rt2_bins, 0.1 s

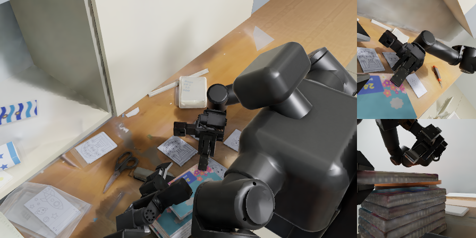R 206 14 135, -45 89 0, -1 0 -100, 18. L 236 121 200, 23 -91 -35, -77 5 -64, 47. Camera -114 528 986, 43 -54 -72, -78 -63 0

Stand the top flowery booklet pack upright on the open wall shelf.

0 130 127 126 129 129 116 255 129 126 129 129 116 130 145
